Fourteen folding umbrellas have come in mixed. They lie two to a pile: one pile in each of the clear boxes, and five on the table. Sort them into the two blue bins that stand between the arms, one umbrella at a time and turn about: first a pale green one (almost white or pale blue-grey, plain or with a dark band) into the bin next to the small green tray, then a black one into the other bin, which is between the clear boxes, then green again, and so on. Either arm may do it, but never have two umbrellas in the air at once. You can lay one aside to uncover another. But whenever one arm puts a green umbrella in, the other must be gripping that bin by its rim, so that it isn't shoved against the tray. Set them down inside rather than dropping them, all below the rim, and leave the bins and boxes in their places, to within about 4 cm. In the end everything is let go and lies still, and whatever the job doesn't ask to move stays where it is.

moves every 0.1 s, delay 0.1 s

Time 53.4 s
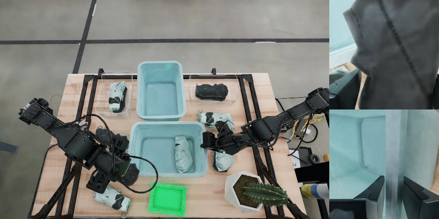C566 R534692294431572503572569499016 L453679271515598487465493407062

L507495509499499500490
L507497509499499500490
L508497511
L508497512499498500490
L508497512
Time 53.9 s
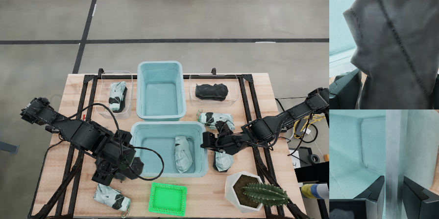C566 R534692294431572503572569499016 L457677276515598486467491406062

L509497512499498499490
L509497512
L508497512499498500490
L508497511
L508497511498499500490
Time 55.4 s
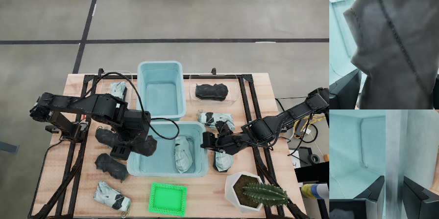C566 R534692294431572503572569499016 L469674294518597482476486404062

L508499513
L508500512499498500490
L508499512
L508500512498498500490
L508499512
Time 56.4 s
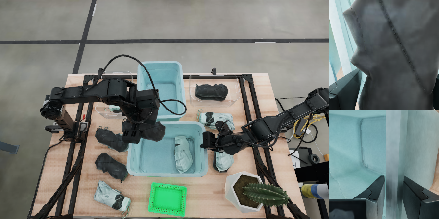C566 R534692294431572503572569499016 L477674308520596479482482403062

L507501512499499499490
L507501513499498499490
L508501512
L507501512498498500490
L506502512
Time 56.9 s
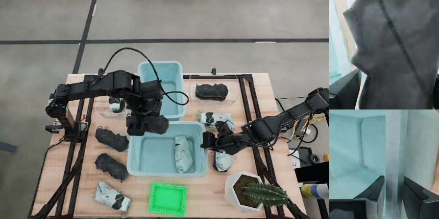C566 R534692294431572503572569499016 L480674314522595478484481403062

L507502513498499500490
L507502513499499500490
L507503512499499500490
L507502513499498500490
L507502513498498499490
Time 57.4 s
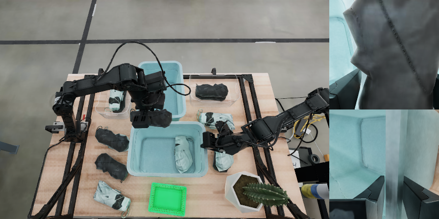C566 R534692294431572503572569499016 L484675320522594476487478403062

L506502512
L506503513499499500490
L507505513499499500490
L506505512498498500490
L505506513
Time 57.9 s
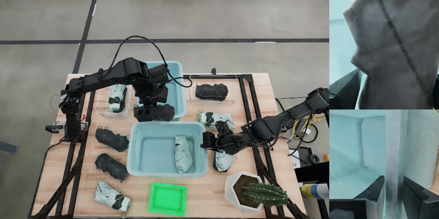C566 R534692294431572503572569499016 L487677327524594474490476403062

L506505513498499500490
L506505513498498500490
L506505512
L505504511499499500490
L505507511498499501490
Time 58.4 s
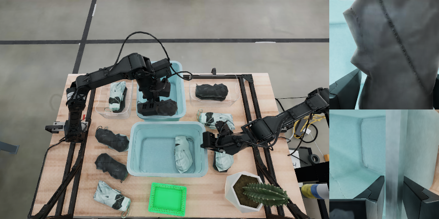C566 R534692294431572503572569499016 L490680333524593473493474404062

L503510510498499501490
L504511511498499501490
L503511509498499501490
L504511509498499501490
L504510510498499501490
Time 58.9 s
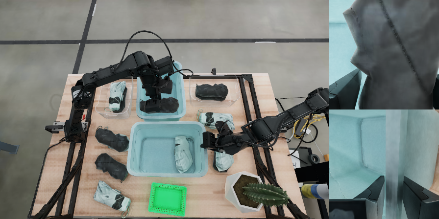C566 R534692294431572503572569499016 L491685338523592470495470405062

L504510511498499501490
L503509509497498501490
L502510506498499501490
L501513505498499502490
L500515504498499503490
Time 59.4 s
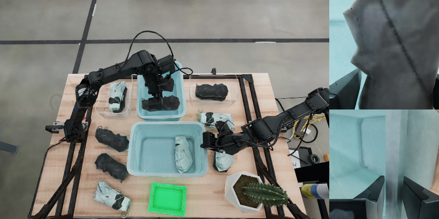C566 R534692294431572503572569499016 L492691342522592467498466406062

L500515505498500502490
L500514504498500502490
L501515504498499502490
L501515504498499502490
L500513503
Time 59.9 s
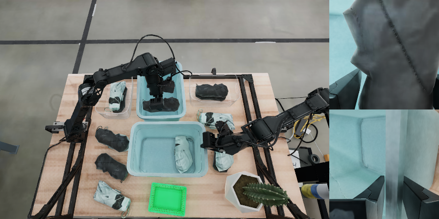C566 R534692294431572503572569499016 L493698344519591464500463407062

L500513503498500502490
L500514501
L500515501498500502490
L500515502498499502490
L500516500498500503490
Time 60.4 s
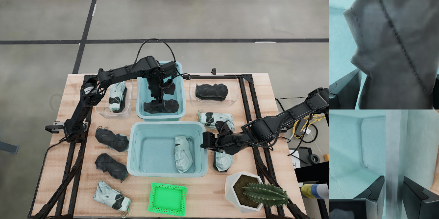C566 R534692294431572503572569499016 L492705345516591461502461408062

L499515502498500502490
L499514501498500502490
L500515500
L500514500499499502490
L500514500
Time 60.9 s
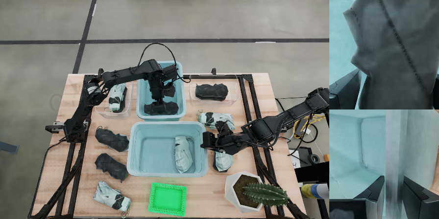C566 R534692294431572503572569499016 L492712346514590459503459409062

L499513499499500502490
L500512500
L500510500499500501490
L500510500
L499507500
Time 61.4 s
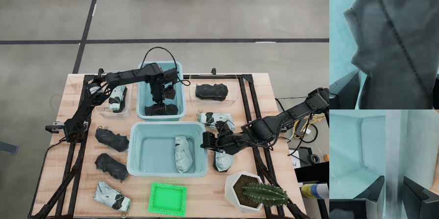C566 R534692294431572503572569499016 L492718346512590458505457410062

L499505500
L499507500499500501490
L500507499
L500507499
L499506500
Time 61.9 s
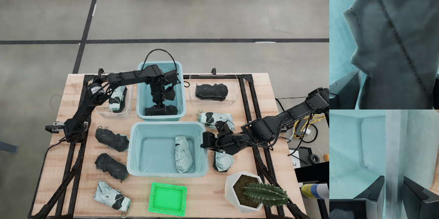C566 R534692294431572503572569499016 L492720346511590458505457410062

L500505500
L500505500
L500506500
L499506499499500501490
L500503498
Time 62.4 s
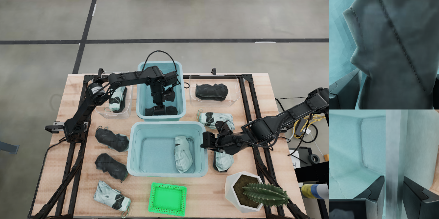C566 R534692294431572503572569499016 L492723346511590457506457410062

L500503499
L500503499
L499505500
L500505500
L500505500
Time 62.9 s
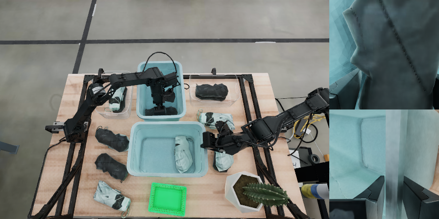C566 R534692294431572503572569499016 L492725345511590457506456410062

L500503500
hold
hold
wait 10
L500501501500500500520
L500500500500500500520
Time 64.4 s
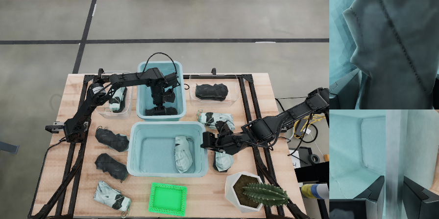C566 R534692294431572503572569499016 L492725345511590457506456410063

L499496502501501500517
L497490507
L497491506
L497490505
L497488504
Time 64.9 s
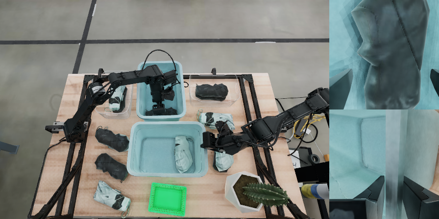C566 R534692294431572503572569499016 L491722347511590457505456410080

L497486505
L497486505
L497486505
L498485505501500499500
L497492503
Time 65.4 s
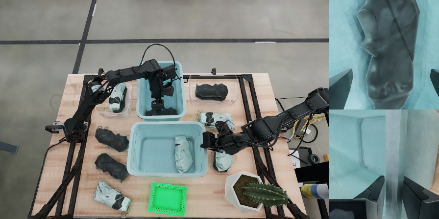C566 R534692294431572503572569499016 L490715350511590457505457410080

L498492501
L495490500501501500500
L494486499
L494485499501501499500
L495486499501501499500
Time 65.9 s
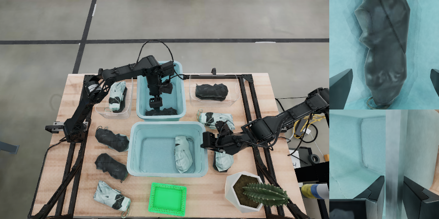C566 R534692294431572503572569499016 L488710350511590458504458410080

L495486499502501499500
L494486499
L494486498501500499500
L496491499
L495490497501501499500
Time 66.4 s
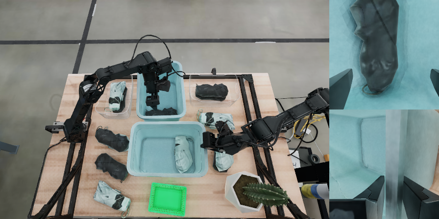C566 R534692294431572503572569499016 L486703350513591460502460409080

L495490496502501499500
L493488494
L493488494502501499500
L493488494
L494487494502501499500
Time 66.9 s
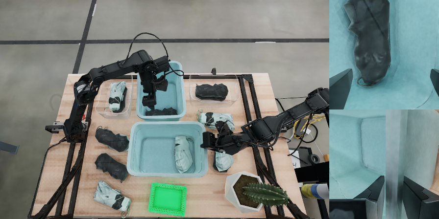C566 R534692294431572503572569499016 L483697347514592462500462408080

L494487494502501499500
L493488494502501499500
L496493496
L496494494502501499500
L494493491
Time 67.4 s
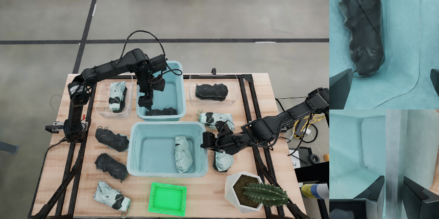C566 R534692294431572503572569499016 L480693344515592464498464407080

L494491489502501499500
L494492489
L493492490502501500500
L493492489502501500500
L493492489502502500500
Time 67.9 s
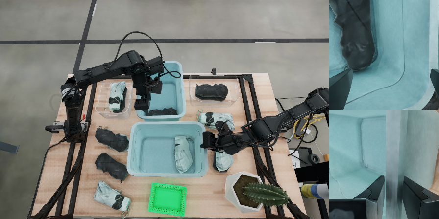C566 R534692294431572503572569499016 L477688339515593467496468406080

L493492489502501500500
L496494494
L496496492501501499500
L495496490502501499500
L494495487
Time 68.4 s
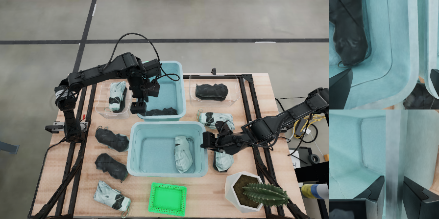C566 R534692294431572503572569499016 L475685334515594469493470405080

L494495487502502500500
L493496487
L493496488502502500500
L494496487
L494495488502501499500
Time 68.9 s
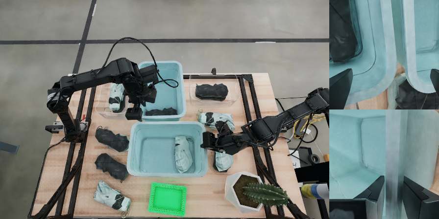C566 R534692294431572503572569499016 L472683328515595472490473404080

L496497492
L495499492501501500500
L494499489502502500500
L493498487
L493498487502501500500
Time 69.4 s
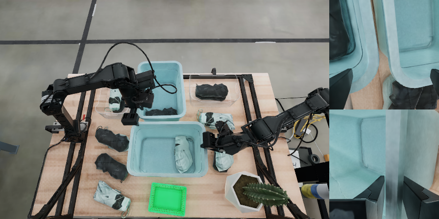C566 R534692294431572503572569499016 L469682322515595474488475404080

L493498487
L493498487502501500500
L493499486501502500500
L493499488502502500500
L496499492
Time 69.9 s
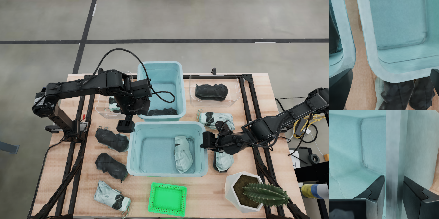C566 R534692294431572503572569499016 L466681315514596476485478404080

L495499491
L493500489501501500500
L493500487501502499500
L493501487501502500500
L493500487502501500500
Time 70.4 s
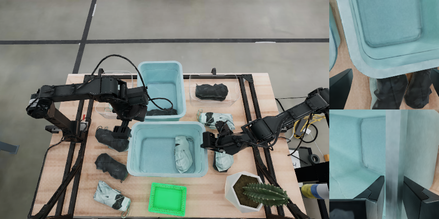C566 R534692294431572503572569499016 L463681310515596477483480404080

L493500487502501500500
L492499487502502499500
L492499488
L495499491
L495501491501501500500
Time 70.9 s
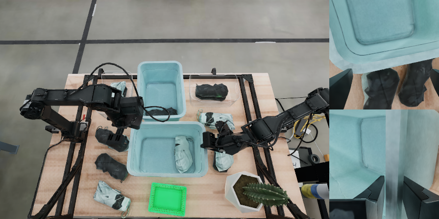C566 R534692294431572503572569499016 L460680303515597479481482404080

L494502490501502500500
L493502488502502500500
L492502488
L492501487502502499500
L492502487
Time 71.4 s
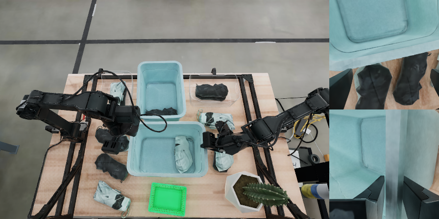C566 R534692294431572503572569499016 L457681298514597481478484404080

L493502488501502499500
L493501486
L495501492
L496502492501501500500
L495505490502501500500
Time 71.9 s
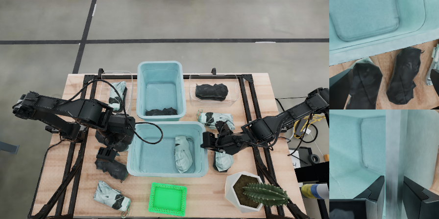C566 R534692294431572503572569499016 L454682292515597481475486404080

L495505487502502499500
L494505488
L494505488501502500500
L494505488
L493505487502502499500
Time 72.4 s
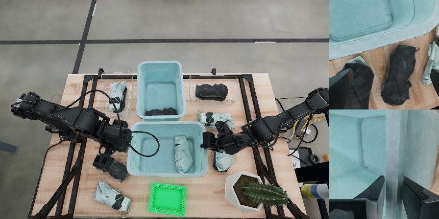C566 R534692294431572503572569499016 L451684286515597483471488405080

L494504488502502499500
L496503492
L497505492
L497506490501501500500
L495507488
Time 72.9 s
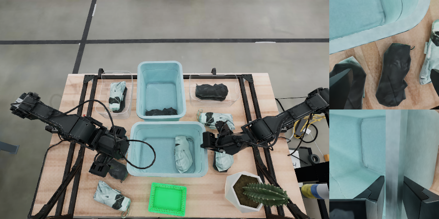C566 R534692294431572503572569499016 L448687280515598485469490405080

L495508488501502499500
L496508489
L497506488501502499500
L495507489
L495507488501502499500
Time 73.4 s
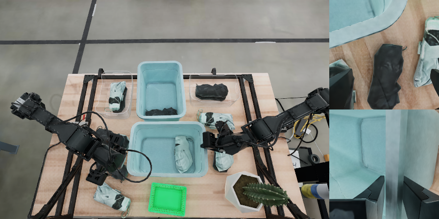C566 R534692294431572503572569499016 L446690274516598486466492406080

L497506492
L498506493
L497507491501501500500
L496508488
L496508488501502499500
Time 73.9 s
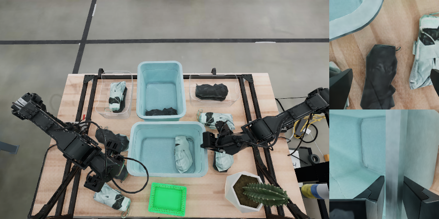C566 R534692294431572503572569499016 L444693269517598487464493407080

L496508488
L495509489501502499500
L496508488
L495509489502502500500
L497506493
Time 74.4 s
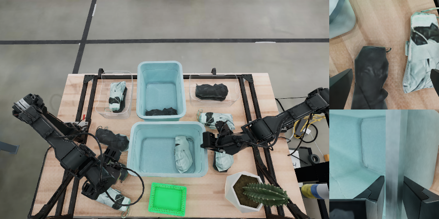C566 R534692294431572503572569499016 L442698263518598487461495408080

L498505493
L497507491500501499500
L495509488
L496509489501501499500
L496509489502502499500
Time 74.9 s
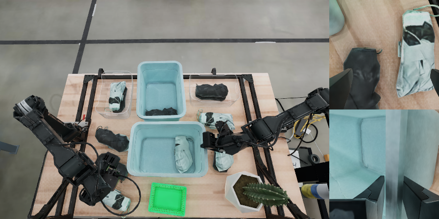C566 R534692294431572503572569499016 L440701258518598488459497409080

L495509489
L496509489501501499500
L496508490
L496507491501501499500
L497507492
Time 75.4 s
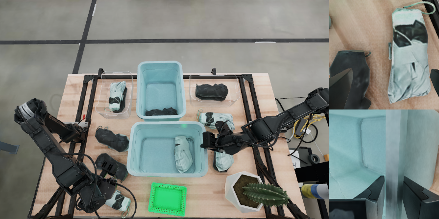C566 R534692294431572503572569499016 L438705253520597489456499410080

L497506493500501499500
L497506493
L498505494501501499500
L497504494
L498503495
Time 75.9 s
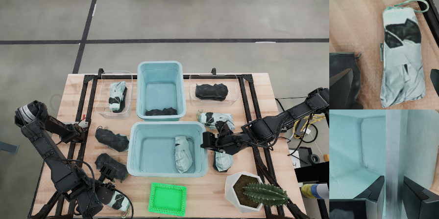C566 R534692294431572503572569499016 L437708250521597490454501411080

L498503495500501500500
L499502495
L499503496
L499502497
L499502497
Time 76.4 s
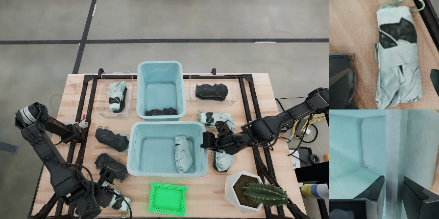C566 R534692294431572503572569499016 L436709248521597490454501411080

L498504497501501500500
L498504497
L498502496
L499503496
L499503497500500499500
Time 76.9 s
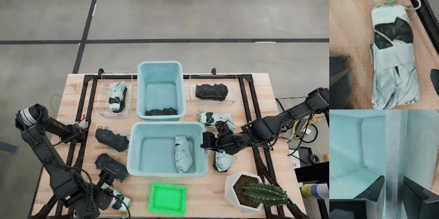C566 R534692294431572503572569499016 L435711246521597490453501412080

L499503497
L498502497
L500501498
hold
hold
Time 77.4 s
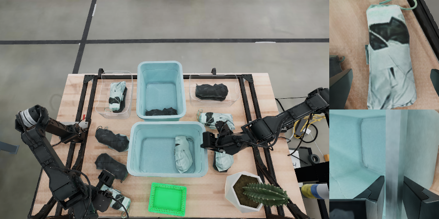C566 R534692294431572503572569499016 L434712245522597490453501412080

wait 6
L500506499
L502512498
L503515498
L502515497
L502514497
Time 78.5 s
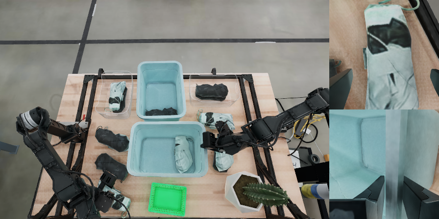C566 R534692294431572503572569499016 L436716244522597490453501412080

L502513498
L502513499
L501514499
L501516500
L501516500
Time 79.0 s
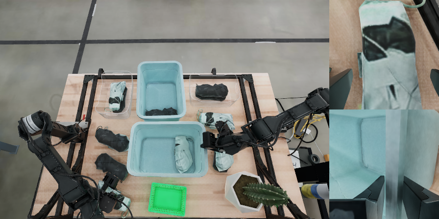C566 R534692294431572503572569499016 L436723243522597490453501412080

L502516500
L501509500
L501510500
L501512499
L500510500
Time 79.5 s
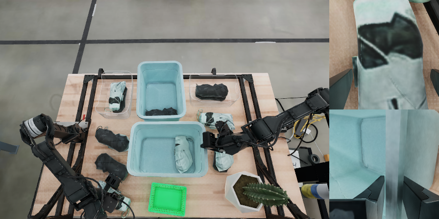C566 R534692294431572503572569499016 L437729243522597490453501412080

L499504501500500500460
L500500501500499500460
L500501500500500500460
L499500500500500500460
L498494500500500500460
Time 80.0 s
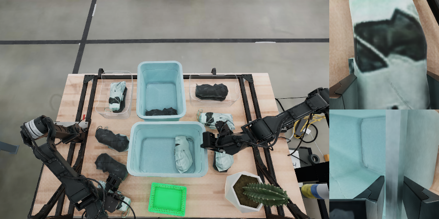C566 R534692294431572503572569499016 L437730243522597490453501412056

L499488501500500500460
L500489500500500500460
L498489500
L500486501
L499484501
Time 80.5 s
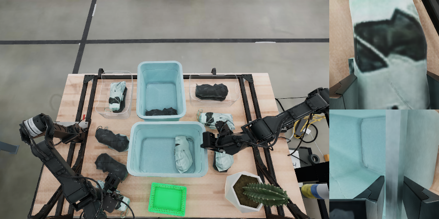C566 R534692294431572503572569499016 L437725243522597491453502412056

L500483500
L499485501
L499485501
L501486502500502500490
L503485503
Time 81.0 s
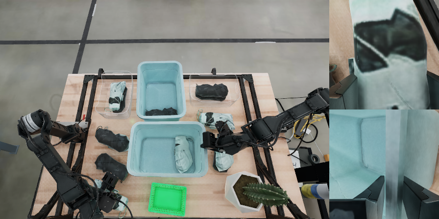C566 R534692294431572503572569499016 L436718244521597491453502412056

L505485504500502500490
L504485504499503500490
L504484504
L503485504500503500490
L504485504
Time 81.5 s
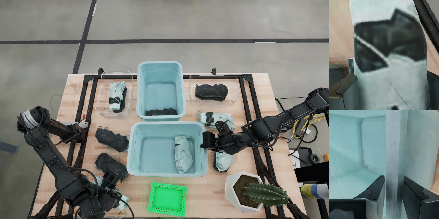C566 R534692294431572503572569499016 L438711246521597489450501414056

L503487503500502500490
L504487504499503500490
L505487505499503500490
L506485505499503499490
L506485505500503499490
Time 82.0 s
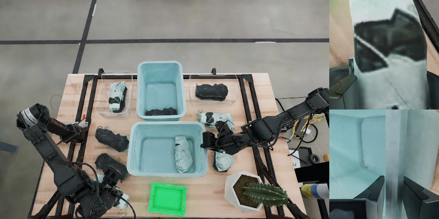C566 R534692294431572503572569499016 L441705248520597488446501416056

L506486505500503500490
L505486505499503500490
L505486505499503500490
L504491502
L504491503500502500490
